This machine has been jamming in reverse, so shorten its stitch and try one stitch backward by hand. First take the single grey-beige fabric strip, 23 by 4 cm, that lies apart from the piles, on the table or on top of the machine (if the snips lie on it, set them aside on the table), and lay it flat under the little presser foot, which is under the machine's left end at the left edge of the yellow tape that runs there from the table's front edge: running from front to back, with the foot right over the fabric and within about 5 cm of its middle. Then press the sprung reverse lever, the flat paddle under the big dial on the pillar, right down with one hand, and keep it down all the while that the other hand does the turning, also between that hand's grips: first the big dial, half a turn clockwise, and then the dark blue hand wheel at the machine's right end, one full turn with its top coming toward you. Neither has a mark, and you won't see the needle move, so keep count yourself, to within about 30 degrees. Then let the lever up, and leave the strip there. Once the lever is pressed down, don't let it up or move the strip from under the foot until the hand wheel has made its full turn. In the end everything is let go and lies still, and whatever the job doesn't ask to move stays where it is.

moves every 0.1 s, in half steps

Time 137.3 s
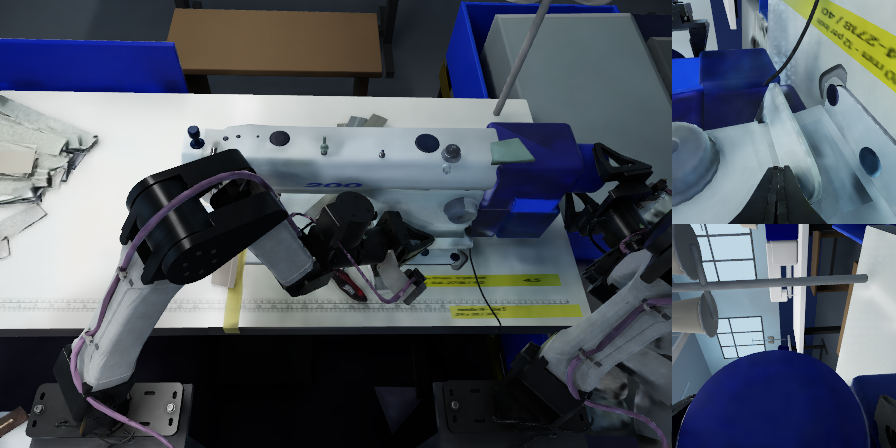C558 R603651371479506598498600493089 L546675350591530528472595491000

R499492492506502498500 L496512496
R499490492506502498500 L496512496
R499504490496502502500 L494514498
R497518488488500503500 L494512498
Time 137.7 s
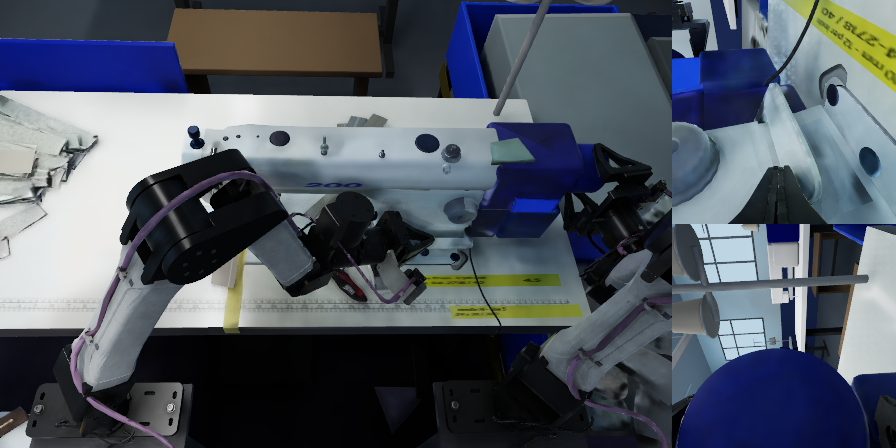C558 R603651371480506598497600493089 L546675350591530528472595491000

R497520484476498504500 L494512498
R495522478468498504500 L496512496
R496520474464498504500 L496512496
R496520474460496503500 L496512496
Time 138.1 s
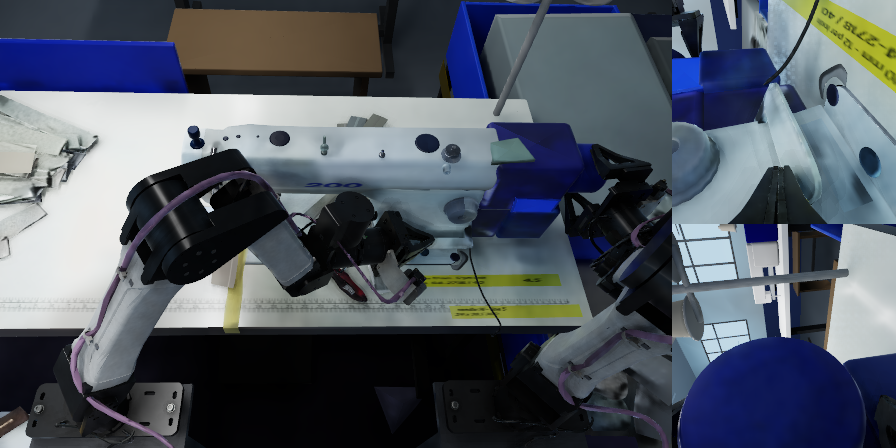C558 R602651369479518596497598481089 L546675350591530528472595491000

R500520472456498503500 L494512498
R500520470454500505500 L494514498
R502518470448502503500 L496512496
R504516472444502500500 L496512496
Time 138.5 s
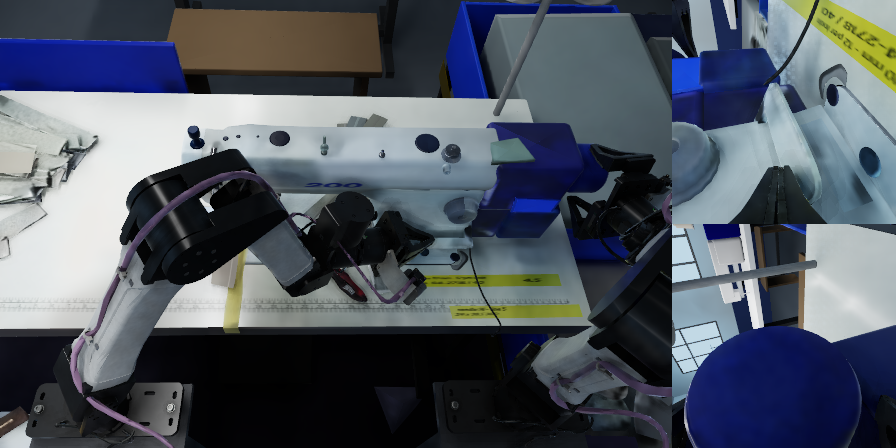C558 R601650367476536590496593462089 L546675350591530528472595491000

R506512474440504498500 L496514496
R508510476438506496500 L494512498
R508508476438506494500 L494512498
R510506477438504494500 L494512498
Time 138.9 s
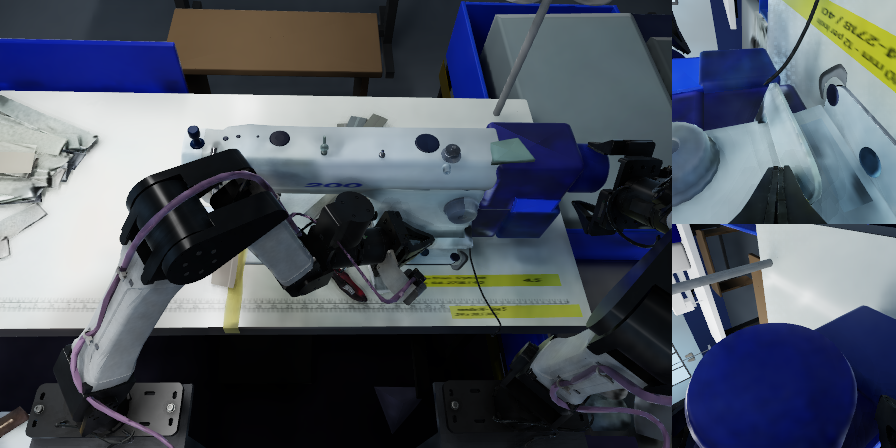C558 R601650366476559577496579439089 L546675350591530528472595491000

R511504479438504494500 L496512496
R513504479438504494500 L496512496
R512502477438504492500 L496512496
R512500477438504492500 L496512498
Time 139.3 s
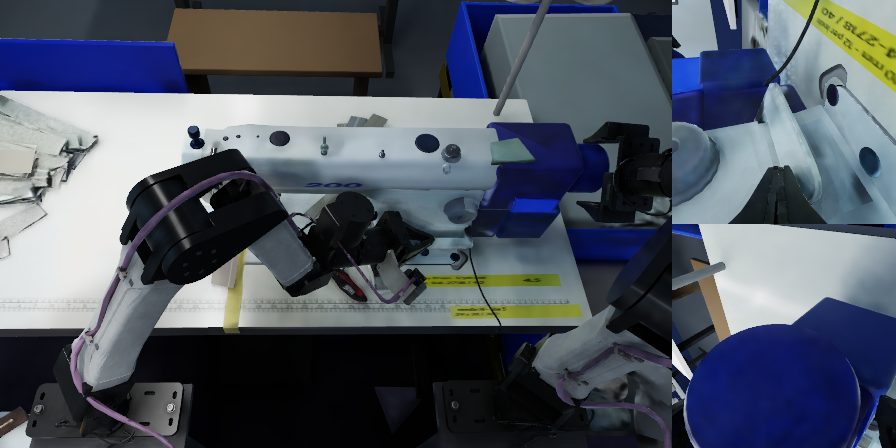C558 R601650367475578557498558419089 L546675350591530528472595491000

R512498477438504492500 L494512498
R514496477440504492500 L494512498
R514494477440506492500 L496512496
R516490477442506492500 L496512496
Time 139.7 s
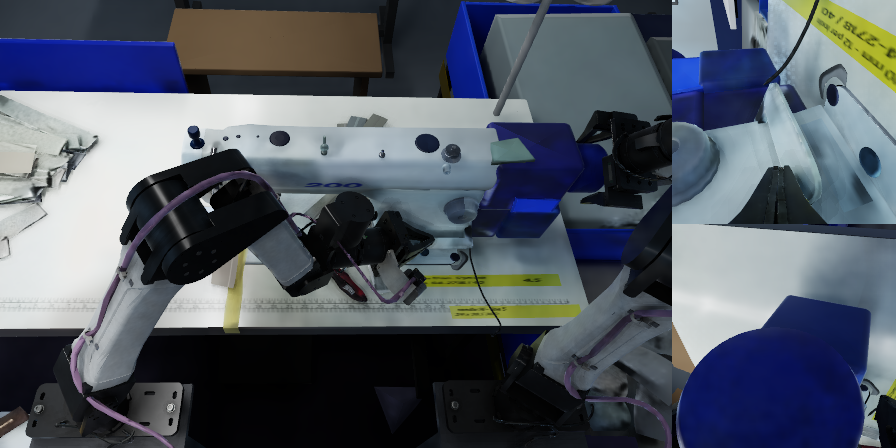C558 R601650367475592531501532405089 L546675350591530528472595491000

R515490479443506490500 L496512496
R515492481445506490500 L494512498
R515496485452506491500 L494512498
R515496487460506491500 L496514498
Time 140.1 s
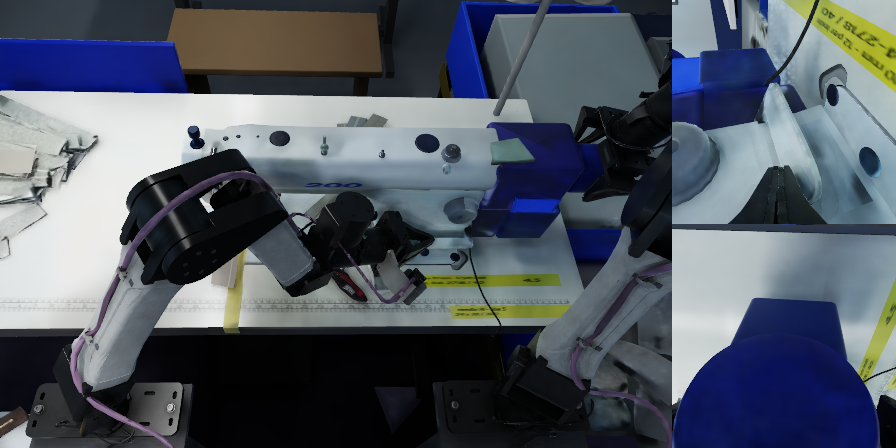C558 R601652367475597506502506400089 L546675350591530528472595491000

R515496489466506492500 L496512496
R517490491479506491500 L496512496
R516488497487504491500 L496512496
R518488501493504491500 L496512498
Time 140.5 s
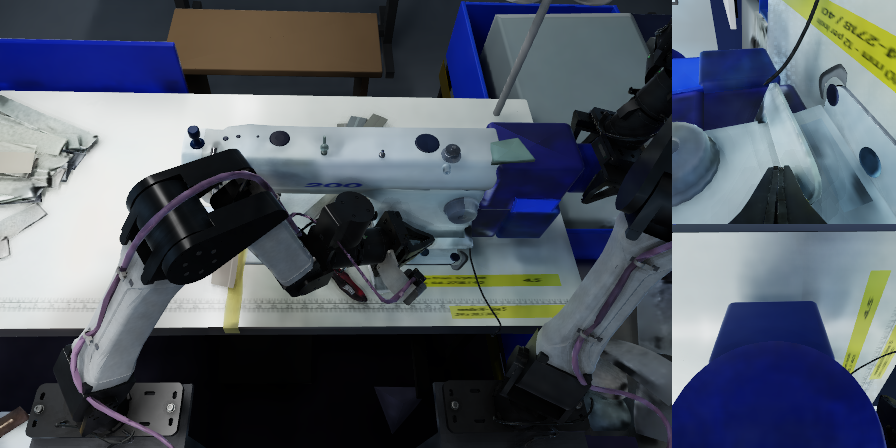C558 R600654367475597493502494400089 L546675350591530528472595491000

R520488507497502490500 L494512498
R518488507499502490500 L494512498
R518486503501504492500 L496512496
R520484503503504492492 L496514496
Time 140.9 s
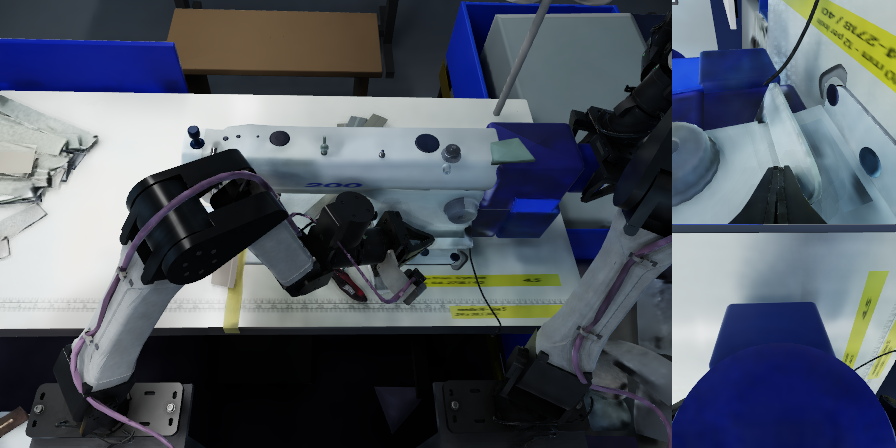C558 R600654367475596491503491400088 L546675350591530528472595491000

R520484503503504492492 L496514496
R520484503503504492484 L494514498
R518488503503504492485 L494512498
R512494499500502494491 L496512498
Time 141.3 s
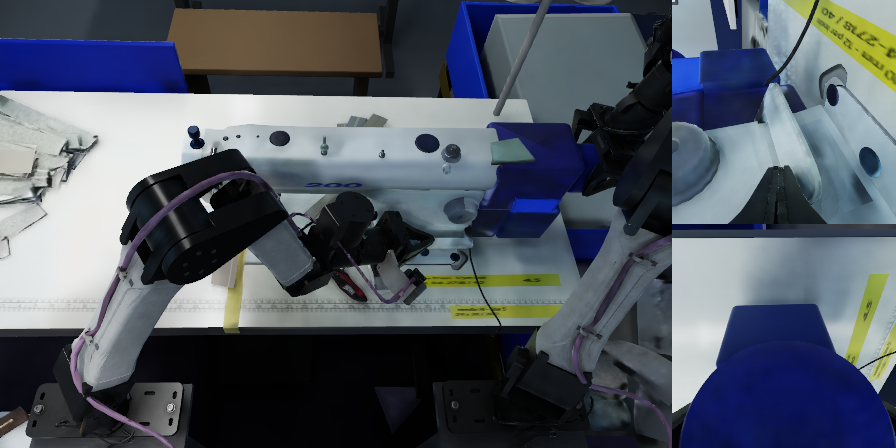C558 R601653368477597492502492400077 L546675350591530528472595491000

R510494499500502496492 L496512496
R510494499500502496492 L496512496
R510494499 L496512496
R510494499 L494512498
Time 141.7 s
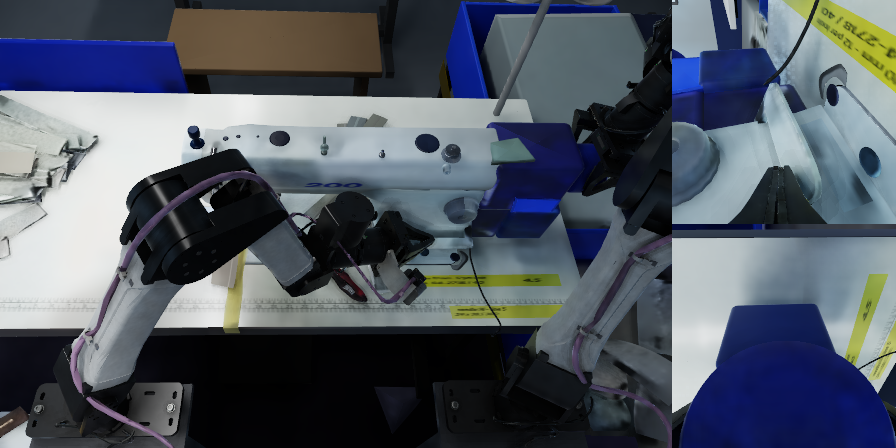C558 R601653368477597491502492400077 L546675350591530528472595491000

R510494499 L494514498
R510494499 L496512498
R508494501 L496512496
R508494501 L496512496
R508494501 L496512498
R508494501 L494514498
R508496501 L494512498
R508494501 L496512496
R508496501 L496512496
R508496501 L496514496
R508496501 L494512498
R508496501 L494512498
R509496509512502495490 L496512498
R513496519520500495490 L496512496
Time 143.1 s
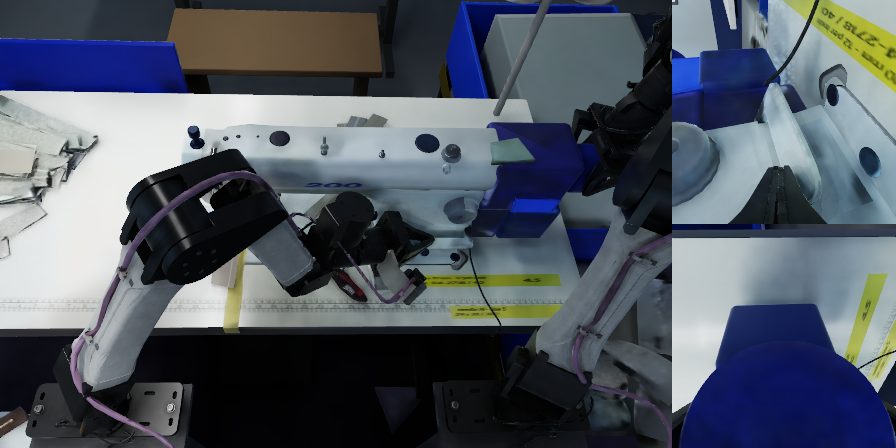C558 R601653368477597491502492400077 L546675350591530528472595491000

R513496523534500494490 L496514496
R511494523548500495490 L496512496
R511492523558500496490 L494514498
R512490527562500498490 L494514498
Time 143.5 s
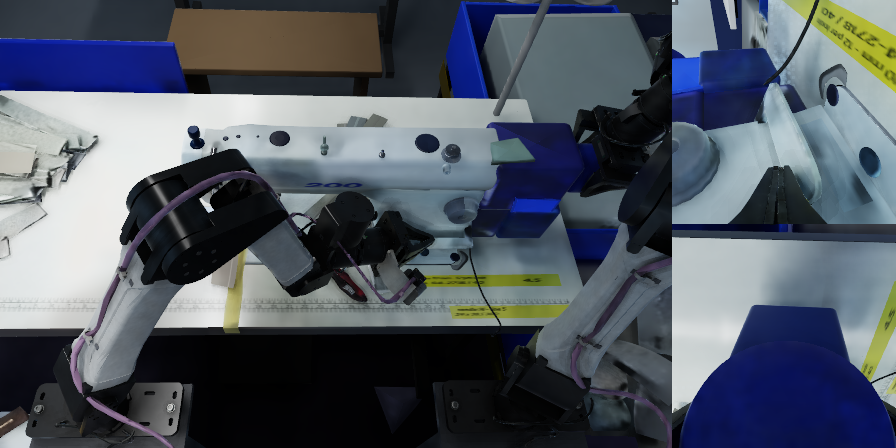C558 R601653369478597508502509400077 L546675350591530528472595491000

R512488525562500498490 L494514498
R510486525562500498490 L496512496
R511486523562500500490 L496512496
R511484521562500500490 L496514496
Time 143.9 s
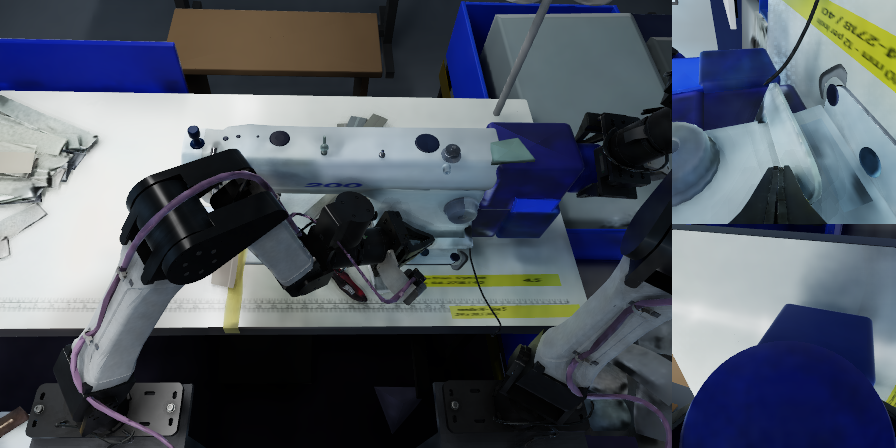C558 R601653370478592532502534406077 L546675350591530528472595491000

R511482521564500500490 L494514498
R511482519564500500490 L494512498
R509480517562500500490 L496512496
R509478515562500500490 L496512496
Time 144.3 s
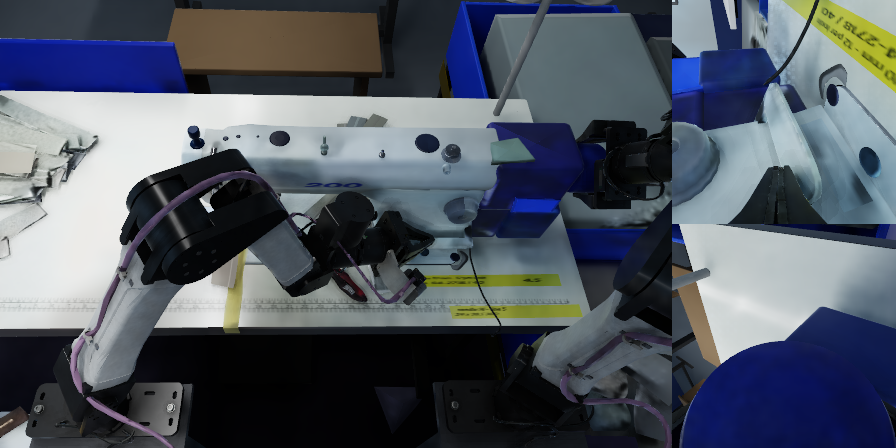C558 R601652370478581555502557418077 L546675350591530528472595491000

R509478513562500500490 L496512496
R509476513564500500490 L494514498
R509474511564500500490 L494514498
R511472511564500500490 L496512498
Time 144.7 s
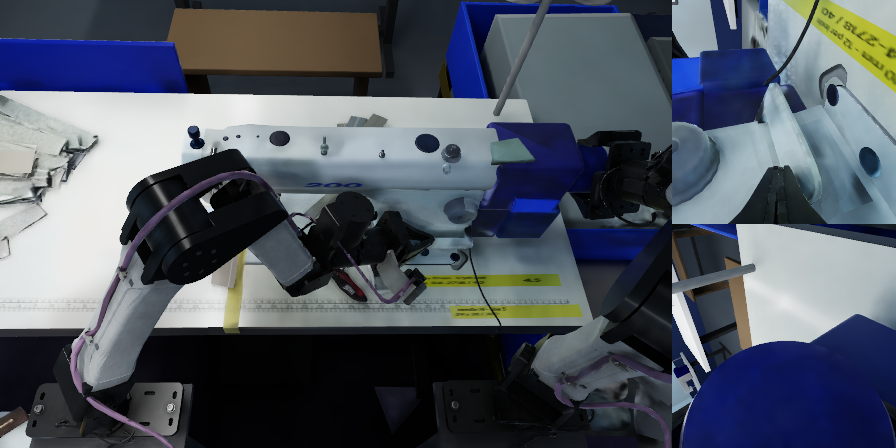C558 R601652371478564574502576435077 L546675350591530528472595491000

R511470509564500498490 L496512496
R512466507566500498490 L496512496
R512464505566500496490 L496512496
R512460505566500496490 L496512498
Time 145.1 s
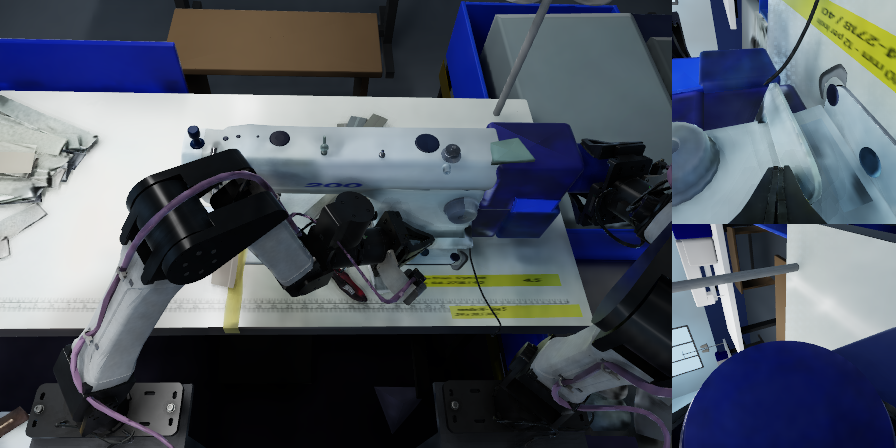C558 R601651372478543588502590456077 L546675350591530528472595491000

R510456503569500494490 L494512498
R510452499571498495490 L494512498
R508460497564498496490 L496512496
R507468492556500498490 L496512496
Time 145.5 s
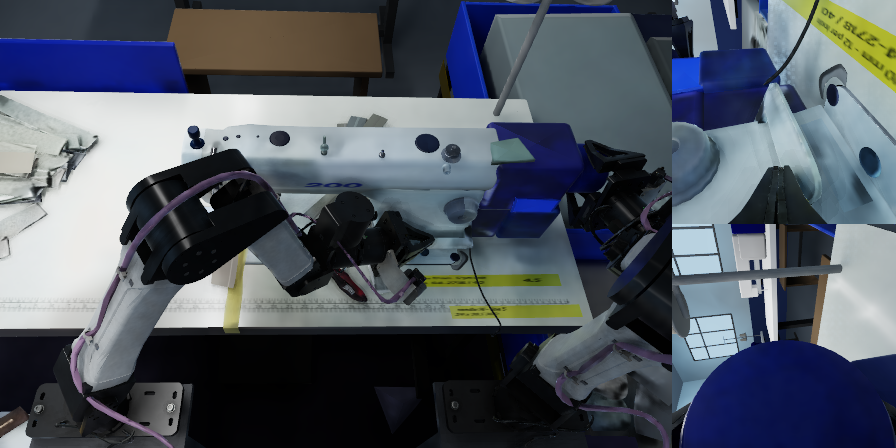C558 R601650372476520595502598480077 L546675350591530528472595491000

R507470492546502497490 L496514496
R507478490532506500490 L494512498
R507486490520508501490 L494512498
R507494490512508503490 L496512498
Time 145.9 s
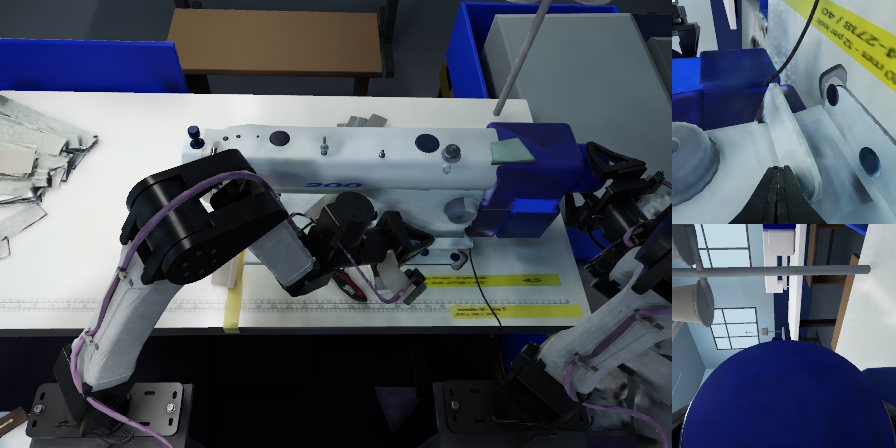C558 R601649372475508596501600492077 L546675350591530528472595491000

R507500490510508505490 L496514496
R507504490506508504490 L496514496
R507504490506508504514 L496512498
R507504490504508506513 L494512498
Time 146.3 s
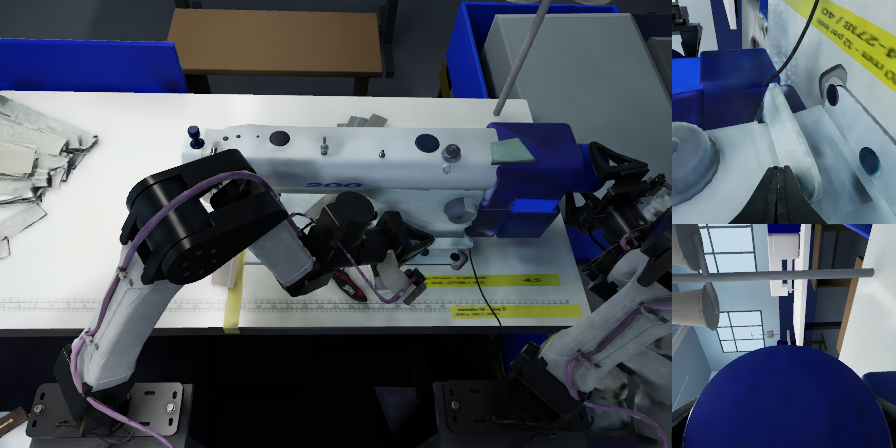C558 R604650372480506598498600494083 L546675350591530528472595491000

R503504490504504502510 L496512496
R470502492504490496500 L496512496
R458502493505484492500 L496514496
R454504491505482490500 L494512498
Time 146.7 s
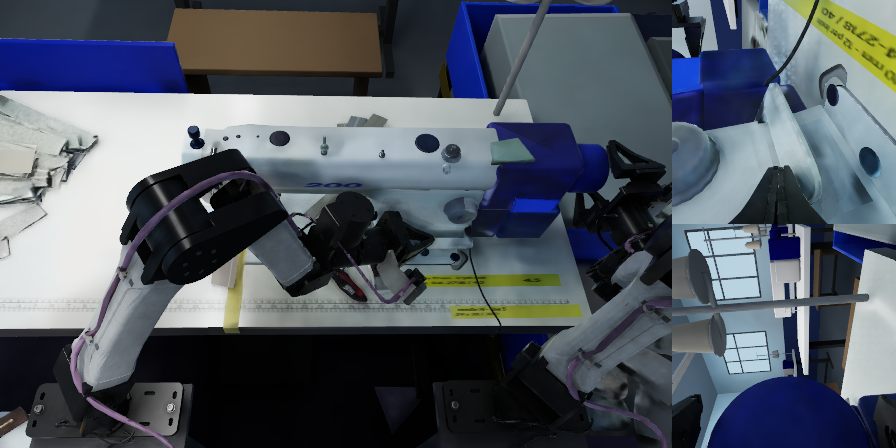C558 R608649372486505599495600494088 L546675350591530528472595491000

R456504491505482492500 L494512498
R462504492505484492500 L496514498
R470500496503488492500 L496514496
R480496499502492494500 L496512496
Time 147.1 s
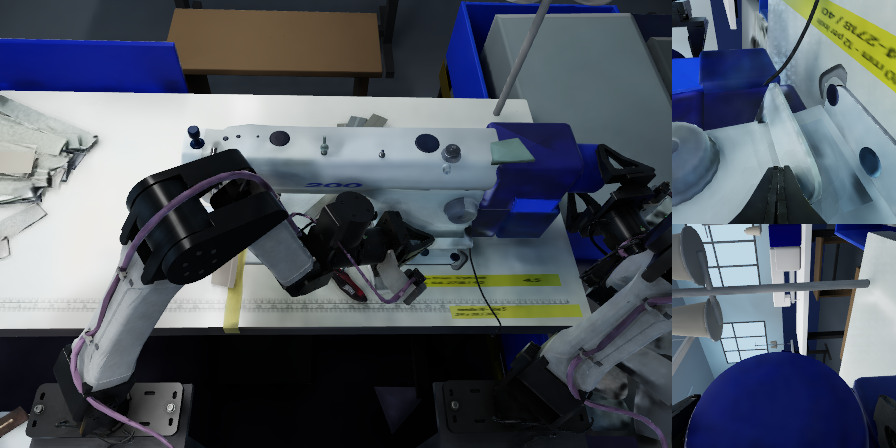C558 R603650371481505598497600495088 L546675350591530528472595491000

R492496499 L496512496
R498496498 L494512498
L494514498
L496514496
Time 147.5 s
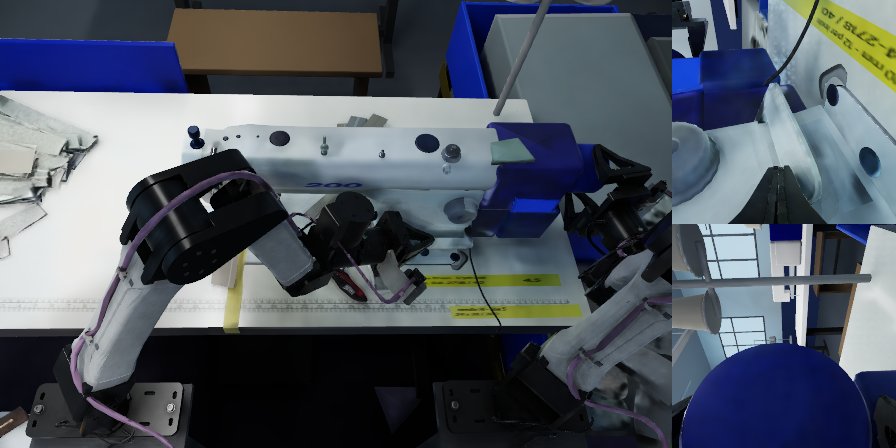C558 R602650371479505598499600495088 L546675350591530528472595491000

R504496500 L496512496
R504496500 L496512496
R504496500 L494512498
L494512498
L494514498
L496514496
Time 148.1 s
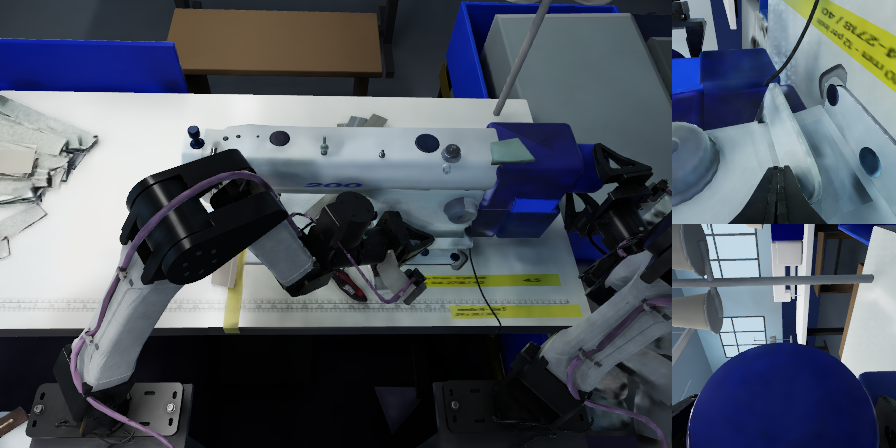C558 R602650371479504598499600496088 L546675350591530528472595491000

L496512496
R499512492492498505500 L494510496496500506500
R495522482483496509500 L492506495495500508500
R498520464479496509500 L492488493495500508500
R501518448475496508500 L491470491493500508500
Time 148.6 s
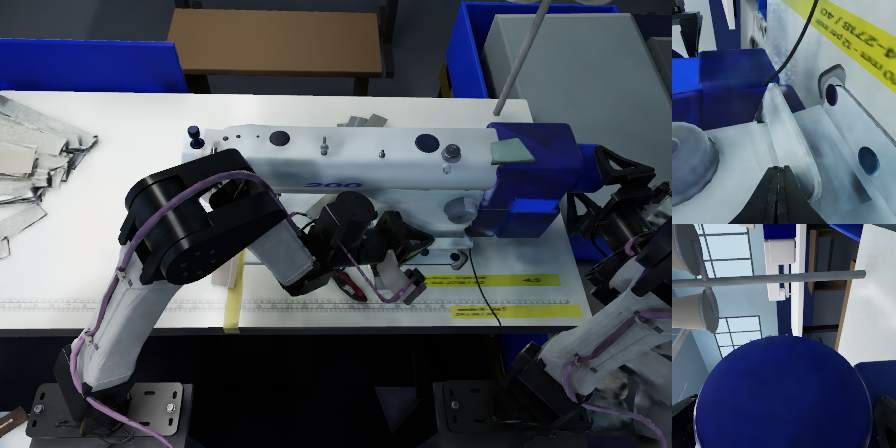C558 R603649368479509597498600491088 L545676350591531528470595490000

R502516442473496508500 L485444485496498506500
R496518444471496508500 L483414483500498498500
R491518453473494510500 L476402470505498492500
R491516461475494510500 L474386462511498485500
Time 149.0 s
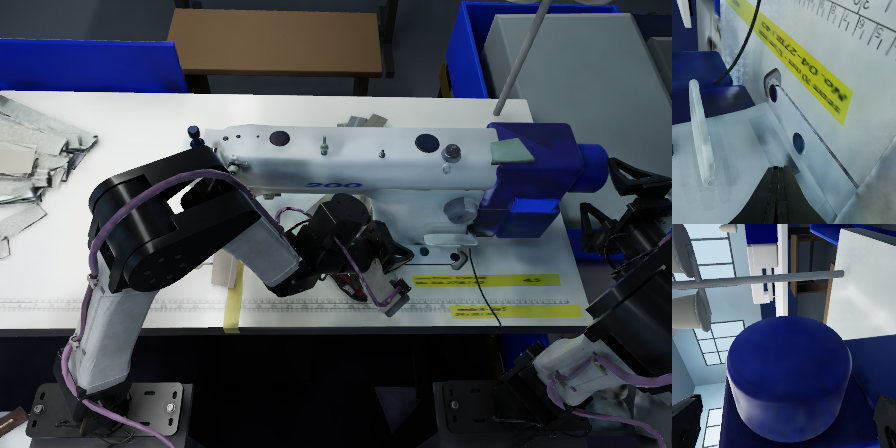C558 R604648360481518596499598481088 L535681343583550525455587479000

R490518475481494511500 L503358480520500469500
R489518483487494511500 L534340502527500460500
R491516491491496509500 L549344523527500454500
R496506496496496506500 L548354525527500456500
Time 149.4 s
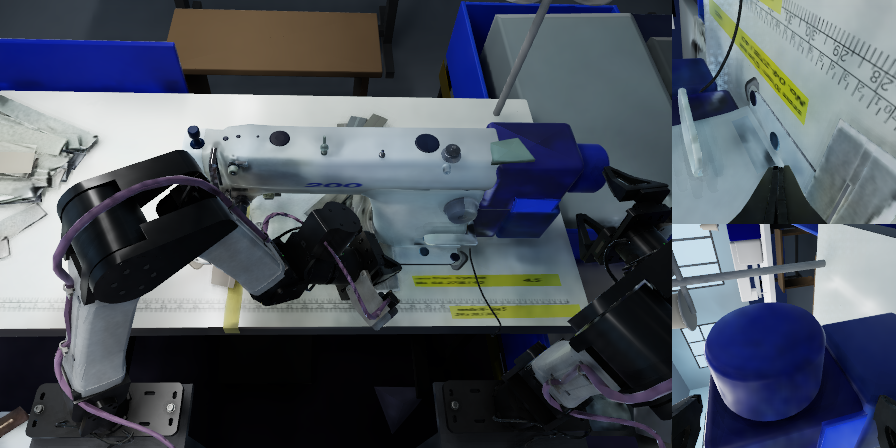C558 R603650357478524595496597474088 L532681339581553524451584478000

L548354525527500456500
R504494500 L548354525527502456500
R504494500 L549358523527502456500
R502494494498498502500 L535368510525502460500
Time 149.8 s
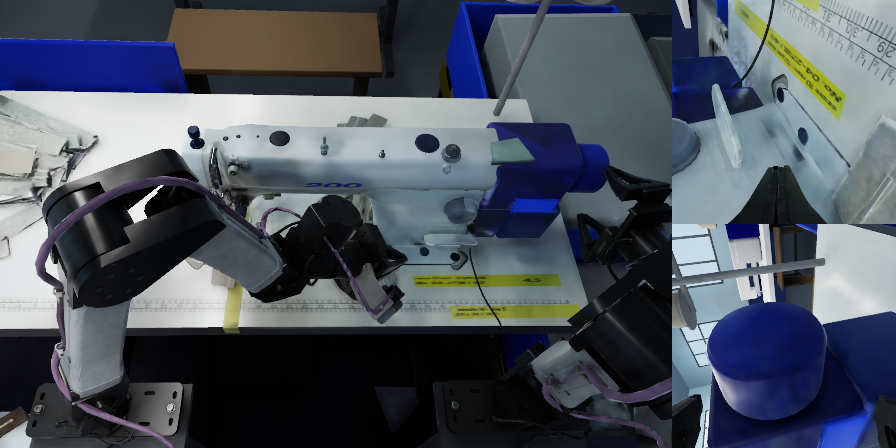C558 R603650357477524594496596474088 L534673340585547526457588481000

R499490482492500501500 L520388495520502465500
R498482472486500501500 L501414480516502475500
R494474466480498501500 L495446484511502483500
R489478461476498502500 L496466494509500487500
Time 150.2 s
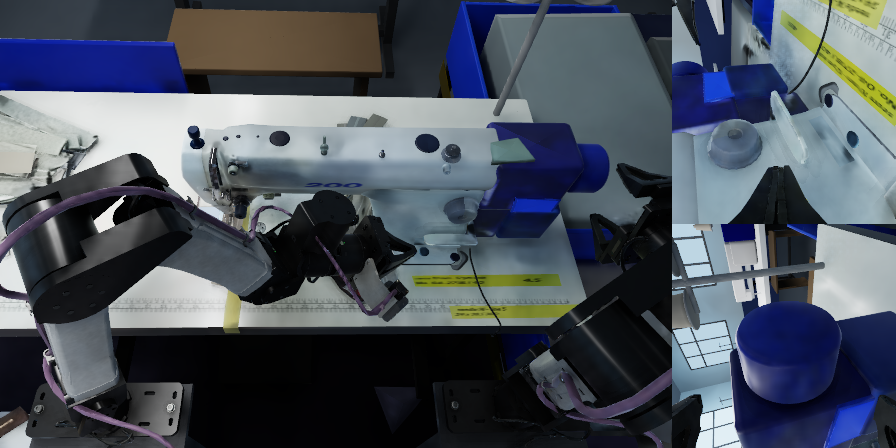C558 R605644354479529593499595470088 L535663338588538526464592486000

R484498469478498507500 L502474504509498489500
R482508471477498509500 L502476504507498488500
R486508475477500509500 L502478504507498488500
R495496478480500503500 L502478504507500488500
